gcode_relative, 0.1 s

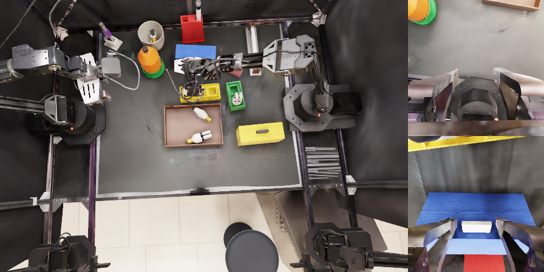R 202 -12 73, 48 -4 -88, 8 100 0, 49. L 33 282 253, 3 -15 -99, -99 -15 0, 47. Camera -287 -21 1020, 19 -1 -98, -6 -100 0

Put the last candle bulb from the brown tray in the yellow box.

T1 G91 G1 X-3.8 Y1.8 Z15.6 A1.0 B0.2 C-0.6 S49.6
T2 G91 G1 X0.0 Y0.0 Z0.0 A0.0 B0.0 C0.0 S46.3
